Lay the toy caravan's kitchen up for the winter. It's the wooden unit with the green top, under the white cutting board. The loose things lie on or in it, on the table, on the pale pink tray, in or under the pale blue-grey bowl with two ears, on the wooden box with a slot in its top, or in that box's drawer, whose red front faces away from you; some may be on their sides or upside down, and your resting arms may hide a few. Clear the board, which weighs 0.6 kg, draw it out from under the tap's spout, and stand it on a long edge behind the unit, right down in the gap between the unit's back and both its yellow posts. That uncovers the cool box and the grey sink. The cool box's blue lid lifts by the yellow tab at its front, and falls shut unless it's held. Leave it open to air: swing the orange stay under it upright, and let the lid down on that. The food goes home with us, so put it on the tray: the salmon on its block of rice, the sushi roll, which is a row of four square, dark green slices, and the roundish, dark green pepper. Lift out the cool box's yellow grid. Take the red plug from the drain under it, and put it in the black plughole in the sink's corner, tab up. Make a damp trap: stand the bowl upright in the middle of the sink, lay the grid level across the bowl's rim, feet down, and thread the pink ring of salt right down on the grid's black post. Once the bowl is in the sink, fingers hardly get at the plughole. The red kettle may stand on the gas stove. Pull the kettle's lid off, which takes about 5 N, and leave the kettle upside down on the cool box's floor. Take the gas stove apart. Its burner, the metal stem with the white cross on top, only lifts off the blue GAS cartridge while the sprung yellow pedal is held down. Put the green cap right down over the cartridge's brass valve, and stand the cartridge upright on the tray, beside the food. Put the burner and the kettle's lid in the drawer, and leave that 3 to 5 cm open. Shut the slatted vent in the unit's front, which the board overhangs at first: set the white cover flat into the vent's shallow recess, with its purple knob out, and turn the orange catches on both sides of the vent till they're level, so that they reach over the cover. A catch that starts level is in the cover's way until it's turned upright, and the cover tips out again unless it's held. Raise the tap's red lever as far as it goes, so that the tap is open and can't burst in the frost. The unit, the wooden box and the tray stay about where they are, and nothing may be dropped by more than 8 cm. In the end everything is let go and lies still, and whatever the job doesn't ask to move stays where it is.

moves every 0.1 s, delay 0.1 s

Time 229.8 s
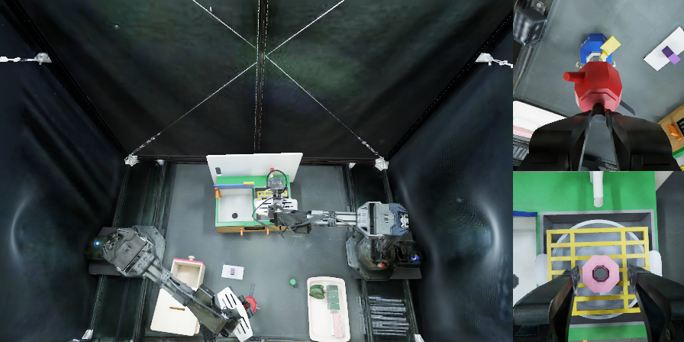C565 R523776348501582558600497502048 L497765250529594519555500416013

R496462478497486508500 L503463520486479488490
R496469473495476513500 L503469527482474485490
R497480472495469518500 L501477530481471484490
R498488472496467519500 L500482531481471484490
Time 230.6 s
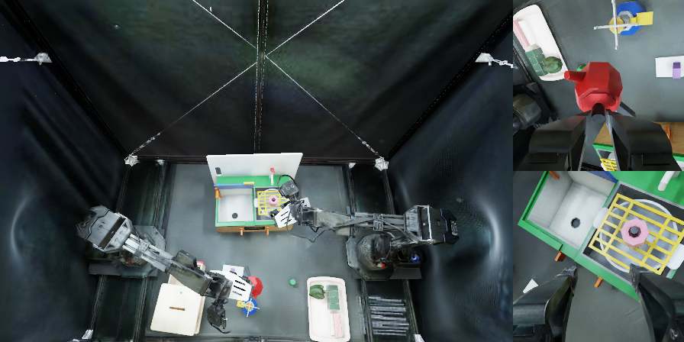C565 R522761331444575536576529558053 L498751268550586508584454473013

R500492470509473526500 L501484530482471483490
R501491471511475527500 L501484531482472483490
R501491470514478527505 L501484531483472484490
R502492469516480527505 L501485531482472485490
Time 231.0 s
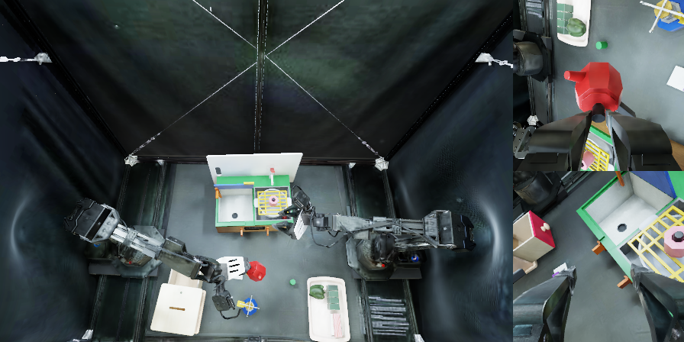C565 R523757320415548519540538583055 L498746279562577511576437517013

R502490468517484529505 L501484531483472484490
R502490466518486529500 L501485531483471484490
R503491463520489528500 L501487528485475486490
R503492464522491527500 L501489524487478488490
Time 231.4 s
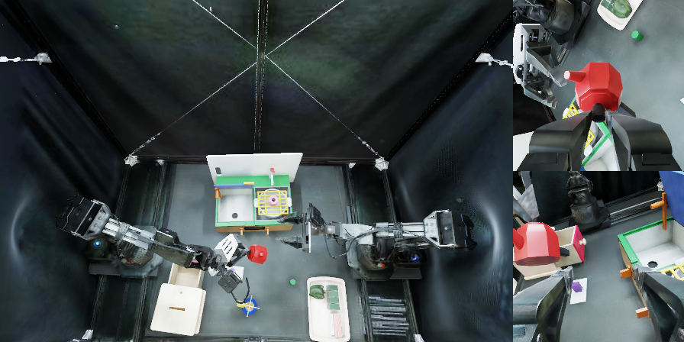C565 R524752309401512506509524597061 L498741290570569519550434556013

R494493469519495523500 L501490518491484491490
R485493476516498519500 L501493513494489493490
R481496486509500510500 L502495506497495496490
R478496493503500505500 L502497503499498498490
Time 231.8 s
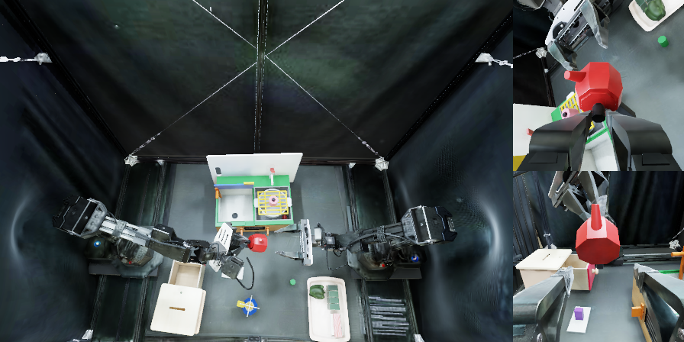C565 R521749298401484499499501600061 L497738296572564525531437571013

R485499498 L502498500
R493501499 L502498500
R497501499 L502498500
R498501499 L502498499
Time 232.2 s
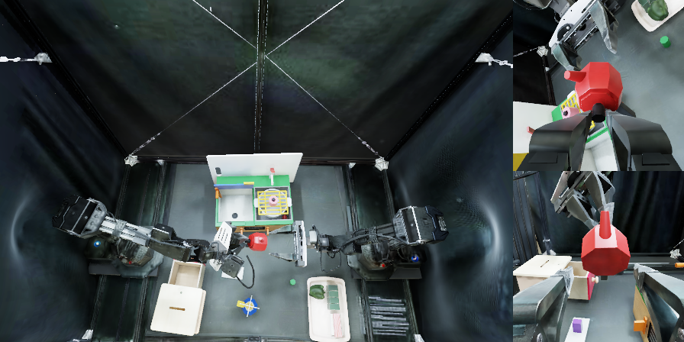C565 R517748297402482498499499600061 L497738297572564526530437572013

R498502498 L502498500
R499502498 L502498500
R499502498 L502498500
R499502498 L502499500
R499502499 L502499500
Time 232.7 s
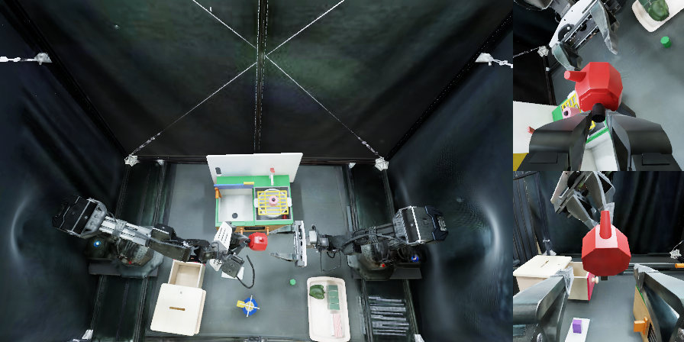C565 R517748297402481498499499600061 L497738297573564526530437572013

R499502499
R499502499
R499501499
hold
R496501500500500502500
R493501501500500503500
